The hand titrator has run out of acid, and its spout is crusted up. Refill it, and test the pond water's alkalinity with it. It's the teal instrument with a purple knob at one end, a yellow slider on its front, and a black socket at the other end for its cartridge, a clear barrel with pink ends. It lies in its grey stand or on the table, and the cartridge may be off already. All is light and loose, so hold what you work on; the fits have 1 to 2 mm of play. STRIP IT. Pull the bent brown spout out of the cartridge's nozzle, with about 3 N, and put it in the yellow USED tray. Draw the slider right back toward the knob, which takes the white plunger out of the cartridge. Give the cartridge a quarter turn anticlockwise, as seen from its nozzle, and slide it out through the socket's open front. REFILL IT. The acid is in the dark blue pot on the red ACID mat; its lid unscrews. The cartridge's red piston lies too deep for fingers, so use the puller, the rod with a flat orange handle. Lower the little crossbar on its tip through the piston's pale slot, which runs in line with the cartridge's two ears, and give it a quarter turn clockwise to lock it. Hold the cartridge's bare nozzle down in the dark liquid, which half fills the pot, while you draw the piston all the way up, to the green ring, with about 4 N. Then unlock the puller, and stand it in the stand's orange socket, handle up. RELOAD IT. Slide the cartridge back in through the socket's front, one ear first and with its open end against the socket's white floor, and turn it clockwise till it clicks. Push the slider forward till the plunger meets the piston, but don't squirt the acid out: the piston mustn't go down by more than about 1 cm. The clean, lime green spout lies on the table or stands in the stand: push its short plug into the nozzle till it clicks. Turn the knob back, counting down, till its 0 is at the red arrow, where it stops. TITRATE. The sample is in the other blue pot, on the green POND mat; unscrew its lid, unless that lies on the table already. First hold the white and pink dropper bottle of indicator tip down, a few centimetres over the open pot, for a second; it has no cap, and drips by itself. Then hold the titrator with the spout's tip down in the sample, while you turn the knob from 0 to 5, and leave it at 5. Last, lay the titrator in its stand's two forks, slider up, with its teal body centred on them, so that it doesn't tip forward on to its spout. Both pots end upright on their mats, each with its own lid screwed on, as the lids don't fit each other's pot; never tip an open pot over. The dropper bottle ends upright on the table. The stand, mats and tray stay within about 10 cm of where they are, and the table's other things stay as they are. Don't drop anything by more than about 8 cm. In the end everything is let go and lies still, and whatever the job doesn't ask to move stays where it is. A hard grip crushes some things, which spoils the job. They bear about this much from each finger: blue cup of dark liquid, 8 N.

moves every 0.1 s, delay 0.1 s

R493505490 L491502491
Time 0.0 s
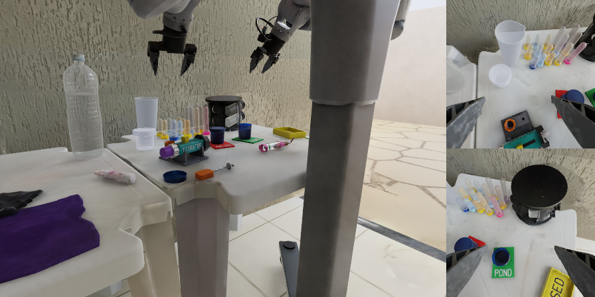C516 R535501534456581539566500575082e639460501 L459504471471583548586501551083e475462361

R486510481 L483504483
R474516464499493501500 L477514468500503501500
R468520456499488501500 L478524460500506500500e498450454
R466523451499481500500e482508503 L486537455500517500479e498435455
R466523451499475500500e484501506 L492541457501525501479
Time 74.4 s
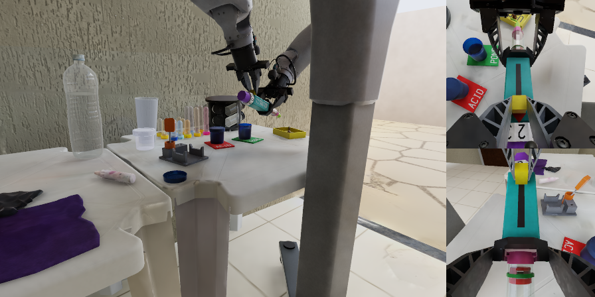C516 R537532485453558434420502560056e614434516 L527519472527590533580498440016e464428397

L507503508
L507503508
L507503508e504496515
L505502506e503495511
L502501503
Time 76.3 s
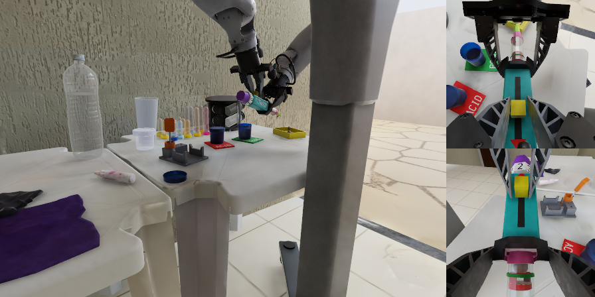C516 R536531484452557433420502560056e614434516 L530520476527590533580498440030e465428403

R504504502
R504504502
R503503501
R502502501
R502501500 L498493498
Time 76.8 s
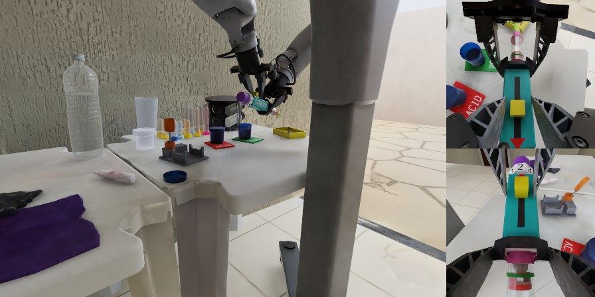C516 R537531485452558434420502560056e614434516 L530520476527590533580498440031e464426399

L496485495
L480477496509505501500
L466474498518511502500
L450483498521511502500
L443491499522511501500
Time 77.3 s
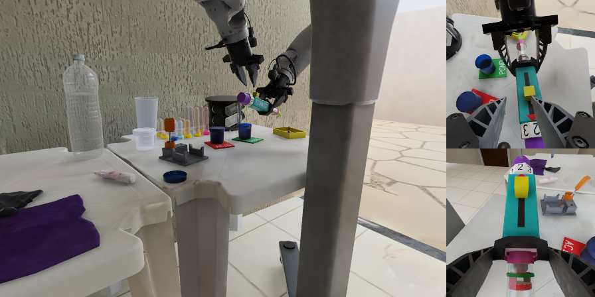C516 R537531485452558434420502560056e614434516 L516510475533580550568517429031e463424383

L438499496523511502500
L437502493525512503500
L451507485526513502517
L465511478526513502517
L489515470526514502509
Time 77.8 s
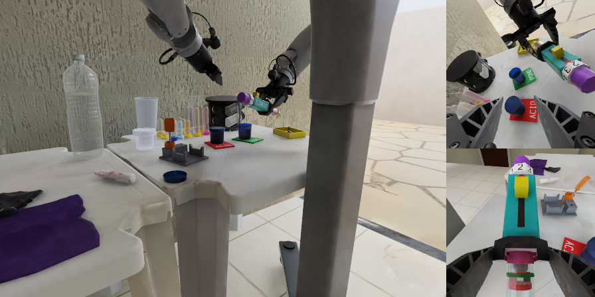C516 R537531485452558434420502560056e614434516 L495510471546552571549552430047e465427364

L507517467526514502500
L529518465517510500500
L541517467509506500500
L541510478504503499500
L534508487
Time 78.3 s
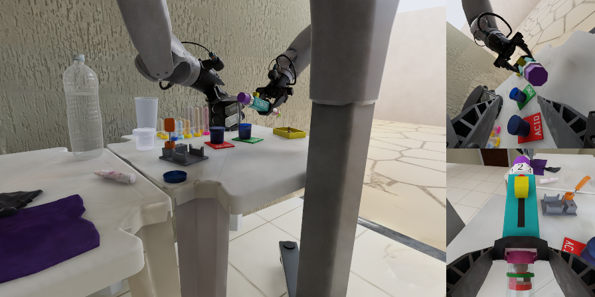C516 R537531485452558434420502560056e614434516 L508516457558532575537572442047e467434359

L518503494
L507501497
hold
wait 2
L506507507502500499492
L512513514503500498492
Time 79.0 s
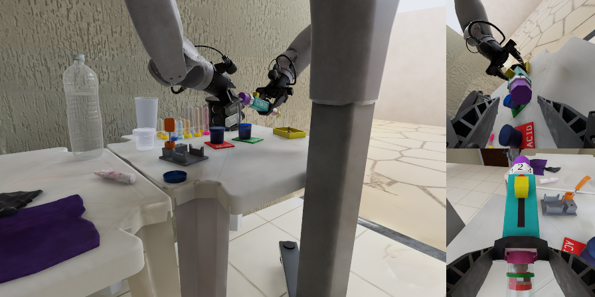C516 R537531485452558434420502560056e614434516 L514518458557529576538573443042e466436361

L514513514
L512508513
L505503508
L501501503
L499501501500500500484
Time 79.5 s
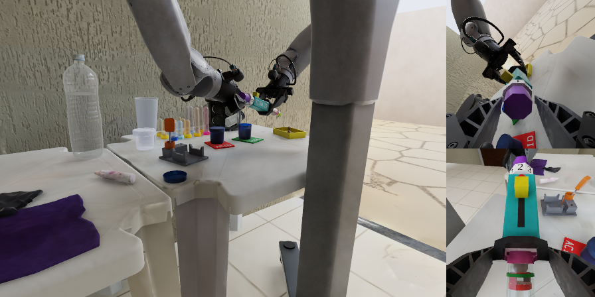C516 R537531485452558434420502560056e614434516 L518521461558529576538573443036e465439367

L499500501500500500484
L499500500500500500491
L500500500500500500494
L500500500500500500494
L500500500500500500494
L500500500494496491504
L500501499487493482500
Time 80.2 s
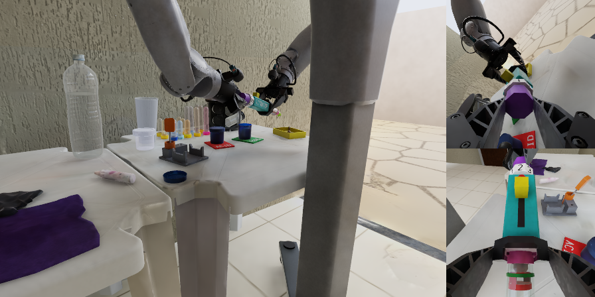C516 R537531485452558434420502560056e614434516 L518521462558528576544569442030e465439368

L501501498480490474500
L502501499475489468500
L502501499474488466500
L502500498475488467500e500500502
L502500498475488467500e501501498
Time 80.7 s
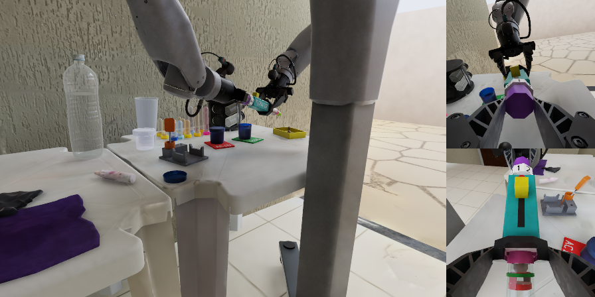C516 R537531485452558434420502560056e614434516 L518522461558528576579503439030e464438370

L502499498474488466500
L502499499474488466500
L502499499474488467500
L502499499479490473500
L502499499483492478500
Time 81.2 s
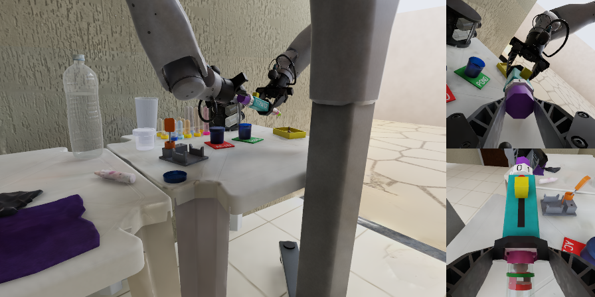C516 R537531485452558434420502560056e614434516 L519521461558529576570434471030e464439369

L501499499491495488500
L501500499498499497500e502503495
L501500500500500500516
L501500500500500500516
L501500499500500500511
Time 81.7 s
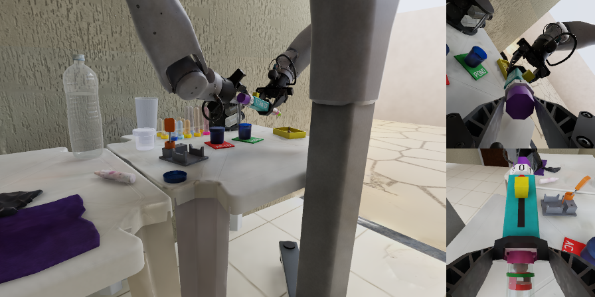C516 R537531485452558434420502560056e614434516 L519521461558528576563425479044e465440367

hold
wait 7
L495497494
L489495487
L475496487
L464498490
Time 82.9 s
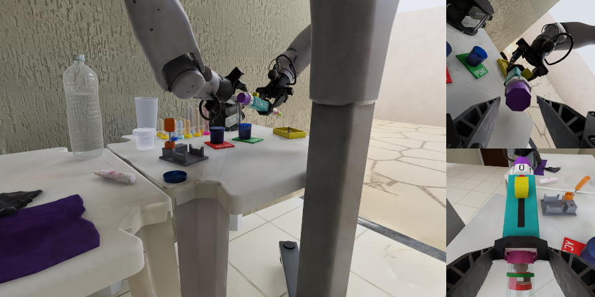C516 R537531485452558434420502560056e615434516 L514519456559528576563425479045e465437363

L450506496493496501500
L444513499486494502500
R502492504501500500490 L442514497480491503500
R504483507503500499490 L442515494476489503500
R511484523510500498490 L444514489477489503508
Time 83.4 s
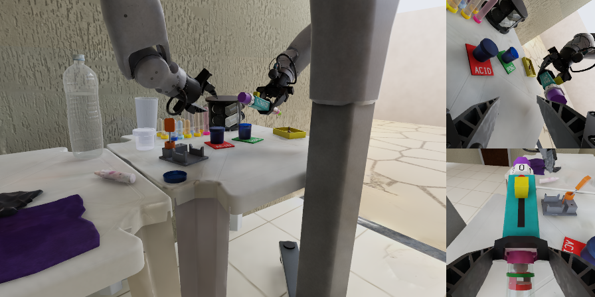C516 R538529486453560435420502560056e617431515 L490526453549551571565424509045e466434360

R518489536515499498490 L444515486478490503508e502497494
R523500547519500498490 L446516482479490503505e501499497
R525508550521501497490 L447516481480490503500
R527514550520501497490 L449517477480491502500
R526516549519500497490 L450516476481492503500
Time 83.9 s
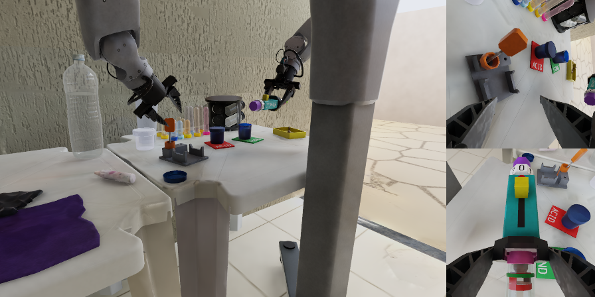C516 R552532510459582460418486556056e626424514 L461536441535579550562441551053e466432361

R527521549520500496490 L452517472480492503500
R526522548520500497490e513505497 L454517471480491502500
R521519537515501497490e510507497 L456518470479491502500
R517516528511502498490 L457520466478491503500
R508508514506500499490 L461521463475490503500
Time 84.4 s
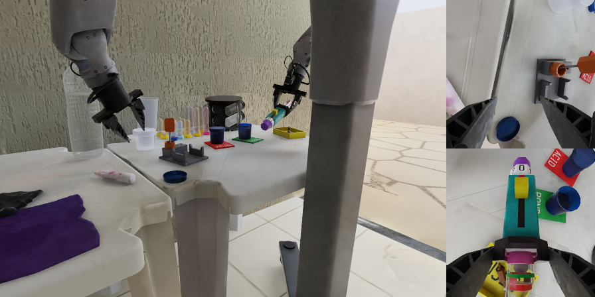C516 R562542529464592485417475550056e630425513 L438546424526594520553469579053e464434372

R503503504 L464523461472489503500
L476520472474490502500
L487516482478492502500
L495508493488497501500
L498503498496500501500
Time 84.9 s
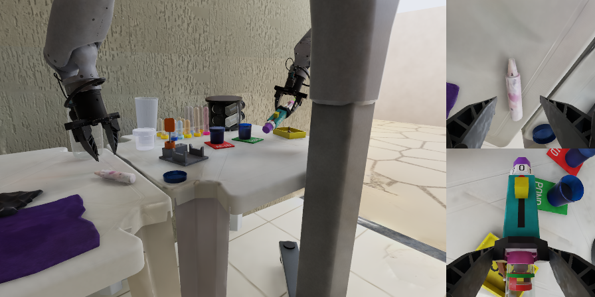C516 R563542530464592486417475550056e630425513 L430553413522597490541500591053e463438386

hold
hold
hold
hold
hold
L502507500501498500484
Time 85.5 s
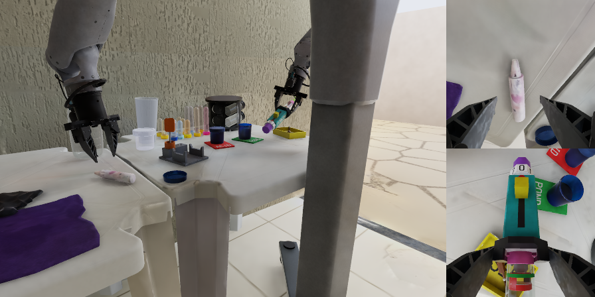C516 R563542530464592486417475550056e630425513 L430554413522597490541500591050e463440388

L504514498501496499484
L507521495500495499491
L507525495500495500500
L506523496
L505518496
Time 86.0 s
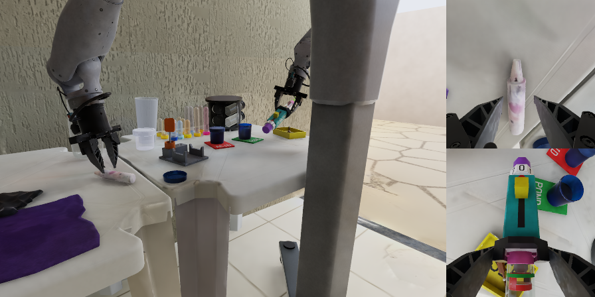C516 R563542530464592486417475550056e630425513 L432564411523597492535499594038e464444389

L502510498
L501504499
L500500500500500500472
L500500500500500500472
L500500500500500500484
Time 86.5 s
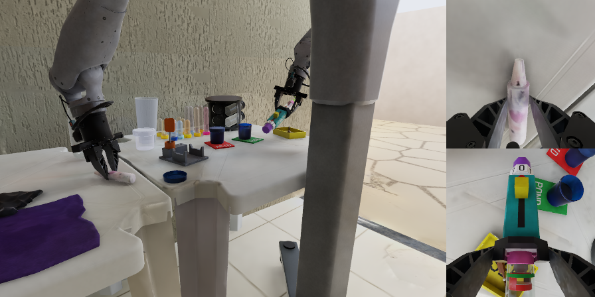C516 R563542530464592486417475550056e630425513 L433565411523597492535499594024e465445388

L500500500500500500486
L500500500500500500486
L500500500500500500486
L502487499501502499490
L505473499502503499490
L519466503510514498490
L534466507517526497490
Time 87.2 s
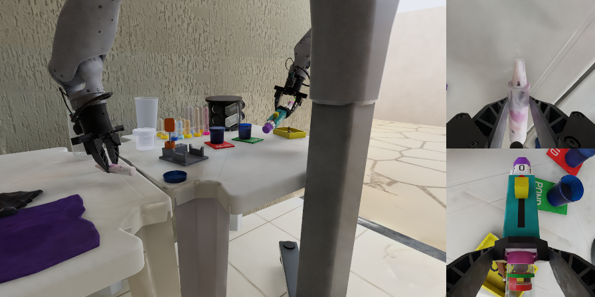C516 R563542530464592486417475550056e630425513 L438556411523597496550492586024e464438379

L547470514523534497490
L549474521527538498490
L550478525528540500490
L549481526529541502490
L547484528529540505490
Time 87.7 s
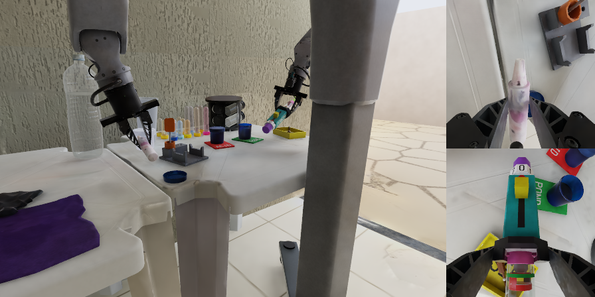C516 R563542530464592486417475550056e630425513 L460545422528593524592468520024e466429360

L543486528528538508490
L543487531528537510490
L542489532528536512490
L540490533527535515490
L539491534528534517490
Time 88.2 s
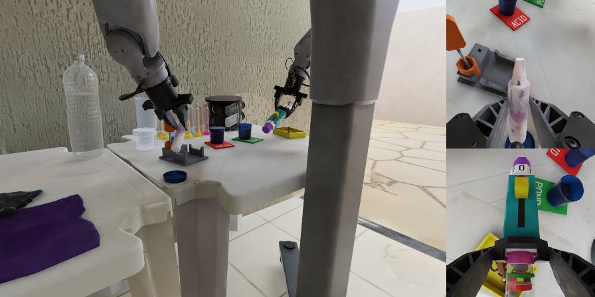C516 R563542530464592486417475550056e630425513 L477540437530583547588496452024e467429356

L539492537528533520490
L539493537528532522490
L539493538528531523490
L538494538527529525490
L537494541527527528490
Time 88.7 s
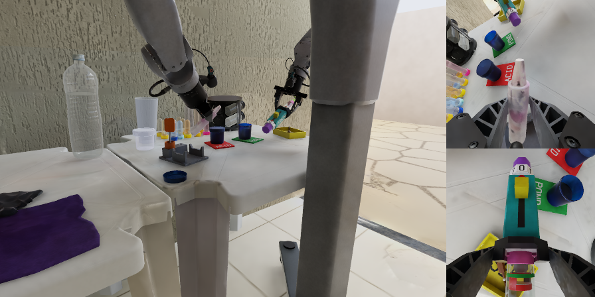C516 R563542530464592486417475550056e630425513 L495535461530563572529566431024e465433368

L536494542527525529490
L536494543527523530490e497521541
L533495544527521532490e501524544
L532495547528518534490
L531496548527516535490
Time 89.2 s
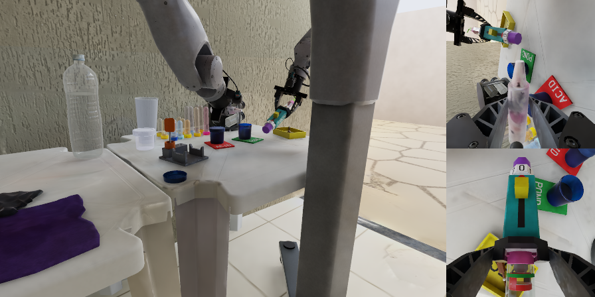C516 R563542530464592486417475550056e630425513 L510530484528539588458587475024e466442391

L531497550526514537490
L528497551526512538490
L528499552525510539490
L525500553525507539490
L524501555524505538490e541529545
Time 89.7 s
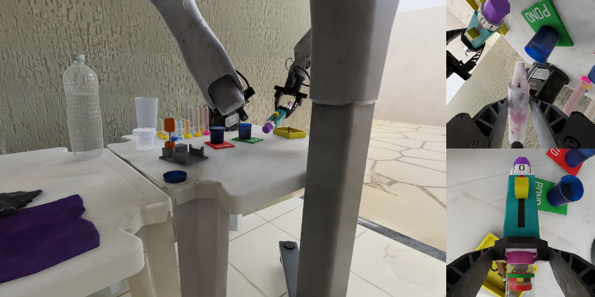C516 R563542530464592486417475550056e630425513 L520528509524516596412544514024e476452416

L520504555522503537490
L508506544517500527490
L507505531511500515490
L501505514504499507490e512516499
L502502504e502508496
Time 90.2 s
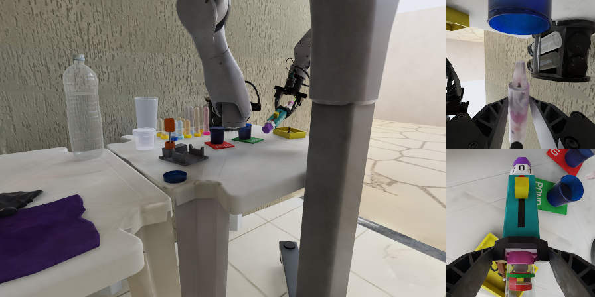C516 R563542530464592486417475550056e630425513 L526530528523502597403500523024e491463429

L497501500
L498501500
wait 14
L493495501498497493490
L485491502496495487490
L471488501494489472490
